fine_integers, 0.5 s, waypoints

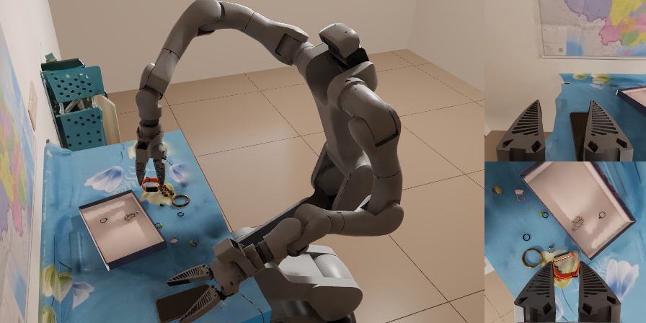R 392 -215 69, 9 -2 -100, 88 -47 9, 65. L 423 336 95, 93 0 -38, 0 -100 0, 119. Base. Camera 525 1131 1060, -27 -78 -56, -95 33 0
39242,-21511,6946,26373,15876,963,6470,42344,33599,9546,-26042,-55,-17515,11882,0,0,0

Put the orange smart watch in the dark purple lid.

48296,-19231,6920,21908,20736,1927,5898,42343,33599,9551,-26046,-74,-17484,11884,-13,-3,2
